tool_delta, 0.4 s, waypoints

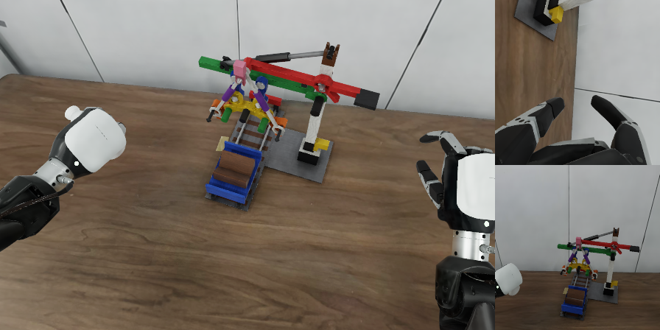R 294 571 324, -17 60 78, 2 -79 61, 30, tips -9 130 178, -6 181 173, -12 129 110, -34 125 105, -51 127 109. L -309 649 416, -44 71 55, 84 11 53, 48, tips 55 122 171, 51 191 164, 41 132 105, 62 128 97, 78 128 96. Camera 759, -1 88 47, 100 1 0

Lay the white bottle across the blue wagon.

R500500500500500500503t500500500i500499500 L435617396512498478453t500500500i500500500
